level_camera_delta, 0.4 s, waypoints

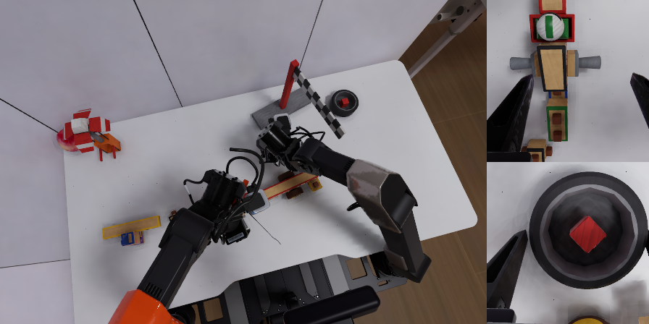R 105 783 277, -9 87 49, 99 1 17, 92. L -10 669 57, 34 93 16, 41 0 -91, 79. Camera 823, 0 96 28, 100 0 0

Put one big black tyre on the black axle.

R499508504500500500478 L500500500500500500501
